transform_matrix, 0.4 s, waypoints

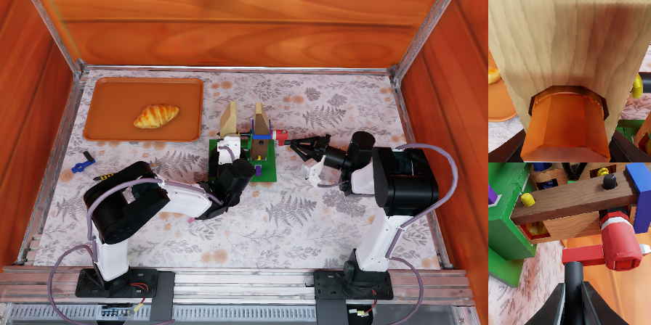R 371 -162 116, 42 90 -11, 23 1 97, 14. L 360 30 119, 96 3 -27, 3 -100 -2, 42. Camera -146 5 957, 48 -2 -88, 0 -100 3
right matrix: -0.877 0.227 0.424 0.371 0.438 0.012 0.899 -0.162 0.199 0.974 -0.110 0.116; gripper: 0.014
left matrix: 0.267 0.026 0.963 0.360 -0.008 -1.000 0.029 0.030 0.964 -0.016 -0.267 0.119; gripper: 0.042

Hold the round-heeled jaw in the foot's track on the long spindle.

right matrix: -0.875 0.226 0.428 0.372 0.441 0.011 0.897 -0.162 0.198 0.974 -0.109 0.117; gripper: 0.000
left matrix: 0.268 0.022 0.963 0.360 -0.004 -1.000 0.024 0.030 0.964 -0.011 -0.267 0.118; gripper: 0.069
